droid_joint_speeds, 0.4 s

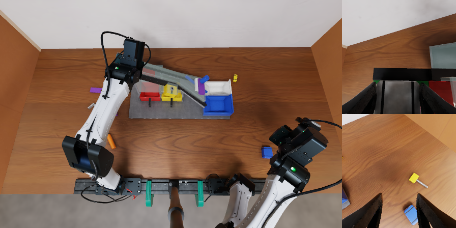R joints -40 45 46 -41 1 0, 201 -418 242, 58 -51 -64, -65 -76 1, 41. L joints -16 105 100 -44 -30 8, 485 199 268, 68 34 -66, -2 -88 -47, 51. Camera 49 9 891, 32 1 -95, 0 -100 -1

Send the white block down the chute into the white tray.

[0.00, 0.00, 0.00, 0.00, 0.00, 0.00, 0.56, 0.00, 0.00, -0.01, 0.02, 0.03, 0.00, 0.84]
